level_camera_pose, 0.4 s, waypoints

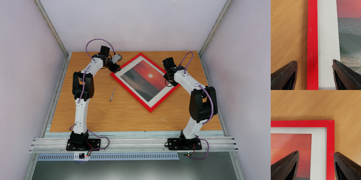R 267 831 580, 31 85 43, 69 11 -71, 51. L -133 891 734, 45 81 39, 69 -4 -72, 51. Camera 948, 1 86 51, 100 -1 0
R567708395531585543569511429051 L467723434545581539569496428051

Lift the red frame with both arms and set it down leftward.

R569710387536588530568498427052 L465711432547578542568498427051
